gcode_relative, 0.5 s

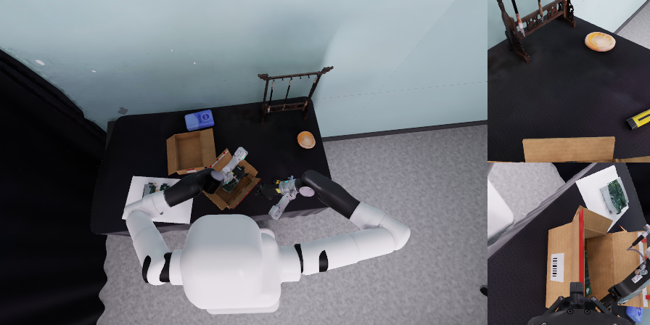R 276 -102 174, 5 77 -63, 54 52 67, 0. L 415 -41 129, 46 -49 -74, -72 -69 0, 0. Camera 31 -42 1264, 34 -1 -94, -6 -100 -1

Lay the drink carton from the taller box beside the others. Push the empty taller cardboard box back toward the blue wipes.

T2 G91 G1 X-62.7 Y64.9 Z11.1 A10.3 B10.5 C0.8 S0.0
